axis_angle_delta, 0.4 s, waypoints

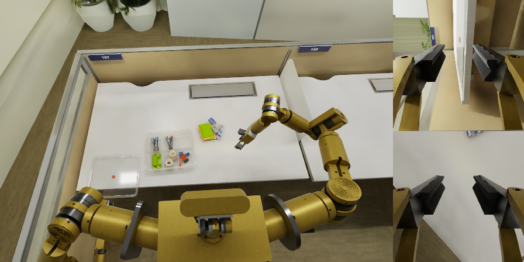R 404 -219 160, 15 14 -98, 82 -57 4, 43. L 136 525 19, 100 1 -8, -8 -1 -100, 42. Camera -86 43 1266, 46 -2 -89, -5 -100 -1

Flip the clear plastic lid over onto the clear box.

right position: 0.0 0.0 0.0; rotation: -0.69 -0.34 -0.64 0.1; gripper: 4.5
left position: 1.8 -0.1 -1.4; rotation: 0.10 -0.99 0.02 2.4; gripper: 4.4
